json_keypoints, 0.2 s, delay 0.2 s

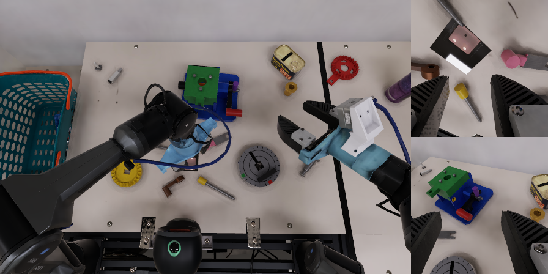R 309 -217 193, 70 55 -44, 52 -83 -20, 68. L 240 13 69, -8 -8 -99, 67 -74 0, 45. Camera 109 -27 685, 29 1 -96, 1 -100 -1
{"right": {"points": [224.4, -283.3, 246.1, 285.8, -180.5, 201.6, 331.8, -253.0, 183.9]}, "left": {"points": [249.7, 21.8, 188.5, 262.1, -11.7, 69.4, 218.2, 36.8, 69.1]}}

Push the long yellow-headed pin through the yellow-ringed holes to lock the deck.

{"right": {"points": [224.4, -283.3, 246.0, 285.5, -180.1, 201.6, 332.0, -253.4, 183.7]}, "left": {"points": [241.9, 43.8, 179.4, 245.3, -4.4, 64.7, 192.5, 35.7, 65.5]}}
